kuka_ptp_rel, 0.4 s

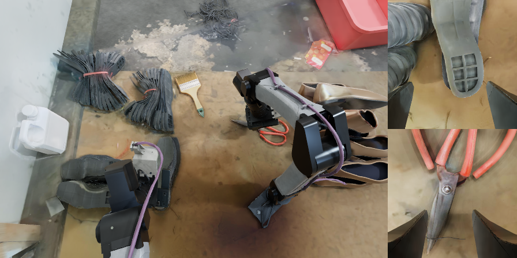R joints -19 102 69 -72 23 113, 240 -352 50, -34 -29 -89, -76 64 8, 47. L joints -24 83 73 -54 10 18, 282 84 161, 34 -34 -88, -70 -71 1, 77. Camera 167 13 821, 25 -21 -95, -64 -77 0

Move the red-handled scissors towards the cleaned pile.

R: PTP_REL {A1 -0.77, A2 -0.46, A3 -1.59, A4 0.44, A5 0.10, A6 2.66}
R: GRIP(47.6)
L: GRIP(76.9)
